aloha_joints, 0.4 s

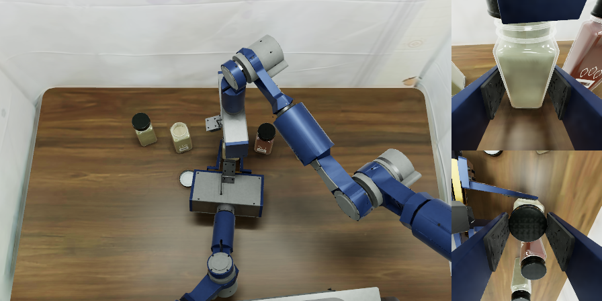R joints -40 116 73 -44 -3 98 -59, 458 -18 110, 0 -1 -100, 100 -1 0, 40. L joints -68 -120 134 -69 108 38 -82, 454 -16 45, 91 -17 -39, -19 -98 0, 40. Camera 64 37 1205, 32 -3 -95, -10 -99 0
[-1.192, -2.093, 2.343, -1.208, 1.877, 0.663, -1.439, 0.47, -0.701, 2.024, 1.275, -0.762, -0.052, 1.715, -1.036, 0.47]

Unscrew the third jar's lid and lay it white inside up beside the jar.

[-1.168, -2.077, 2.349, -1.262, 1.850, 0.624, -1.453, 0.75, -0.735, 1.983, 1.259, -0.908, 0.014, 1.795, -1.095, 0.00]
